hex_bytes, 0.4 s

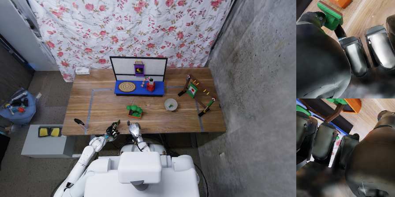R -132 1280 437, -32 81 49, 14 55 -83, 48, tips -3 -142 241, -1 -201 242, 9 -149 145, 31 -152 139, 49 -153 126. L -253 1297 465, 49 -6 87, 25 96 -8, 18, tips -31 158 223, -31 187 222, -17 159 128, 3 162 122, 21 171 111. Camera 1379, 1 88 48, 100 -1 0

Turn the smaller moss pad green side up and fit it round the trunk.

8D28397B27DE83585A77480080080080080080080080080080080080080080080084C7C49A3796A2FD91FFA800800800800800800800800800800800800800800800
